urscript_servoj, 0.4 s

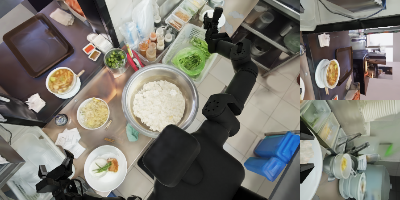R joints -32 -83 75 -59 -119 -25 -22, 370 -888 177, 48 -83 -28, -86 -50 0, 41. L joints 1 14 28 -146 5 68 -39, 465 338 308, 94 -24 -24, -26 -97 -3, 107. Camera 163 8 1059, 16 -19 -97, -77 -63 0
servoj([-0.5630, -1.4422, 1.3058, -1.0268, -2.0719, -0.4448, -0.3916]) # right
rq_move(158) # right
servoj([0.0214, 0.2370, 0.4864, -2.5471, 0.0890, 1.1942, -0.6733]) # left
rq_move(0) # left

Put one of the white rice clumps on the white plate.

servoj([-0.5625, -1.4412, 1.3056, -1.0238, -2.0767, -0.4515, -0.3847]) # right
rq_move(154) # right
